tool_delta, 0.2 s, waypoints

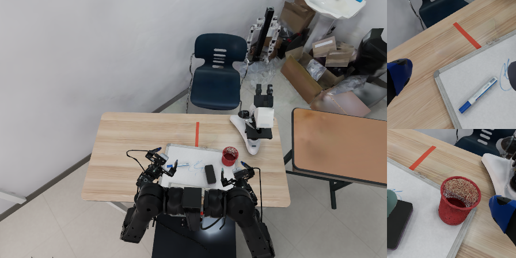R 196 1106 398, -26 30 92, 93 -18 32, 97. L -128 1068 446, 46 34 82, 80 23 -55, 97. Camera 1316, 0 87 49, 100 0 0

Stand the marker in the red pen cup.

R463460506497494510490 L484515519490479514486
